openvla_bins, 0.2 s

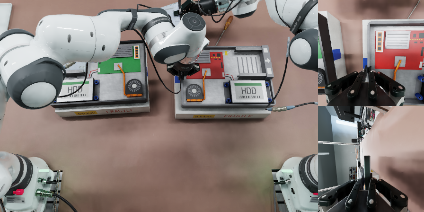R 82 -405 1125, -93 17 33, 37 29 88, 18. L 94 -122 1053, -1 36 93, 100 -1 1, 8. Camera 1042, 0 -35 -94

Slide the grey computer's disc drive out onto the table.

117 134 144 128 129 129 1 128 128 128 128 128 128 0
